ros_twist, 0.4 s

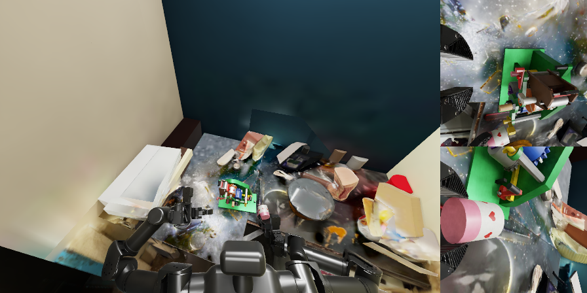R 383 -211 93, 85 3 -53, 3 -100 0, 61. L 364 144 217, 39 -52 -76, -22 -86 47, 37. Camera -75 76 1192, 70 -1 -71, -2 -100 0

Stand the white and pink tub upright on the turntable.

right_twist: {linear: {x: 0.082, y: -0.130, z: 0.096}, angular: {x: -0.63, y: 0.16, z: 0.29}}
right_gripper: {position: 0.020}
left_twist: {linear: {x: 0.000, y: 0.000, z: 0.000}, angular: {x: 0.00, y: 0.00, z: 0.00}}
left_gripper: {position: 0.037}
